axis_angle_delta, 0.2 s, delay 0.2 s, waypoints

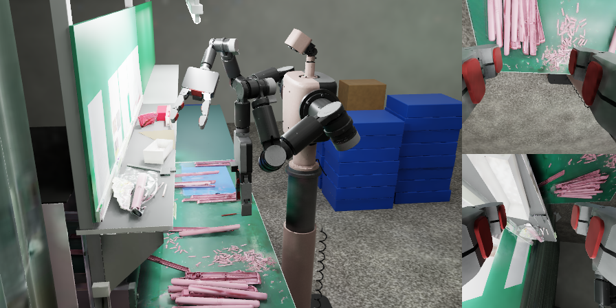R 523 47 517, 32 66 -68, -94 30 -15, 106. L 335 416 310, -2 -1 -100, 0 -100 1, 105. Camera 533 1834 1027, -10 -93 -34, -99 11 0

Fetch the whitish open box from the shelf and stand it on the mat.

right position: 5.4 -0.8 -3.9; rotation: -0.31 -0.32 -0.90 0.5; gripper: 10.6
left rotation: 0.34 -0.12 0.93 0.2; gripper: 10.6
